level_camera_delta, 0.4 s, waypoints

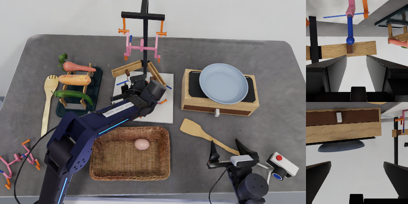R 277 721 238, -13 19 97, -99 -9 -12, 87. L -66 742 487, -38 45 81, -92 -8 -39, 28. Camera 860, 3 88 48, 100 -4 0

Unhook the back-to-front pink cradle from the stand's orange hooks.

L491400433506537514499
